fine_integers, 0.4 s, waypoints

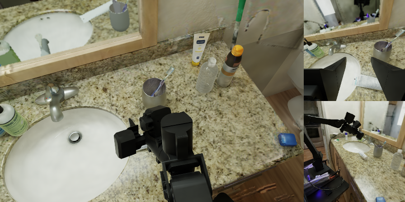R 371 -161 215, 89 -17 -42, -28 -93 -22, 50. Camera 146 0 758, 39 -35 -85, -67 -74 -1
37085,-16115,21543,-25616,5654,-16712,5043

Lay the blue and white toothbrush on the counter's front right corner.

37680,-18837,20319,-24916,6510,-17180,4919
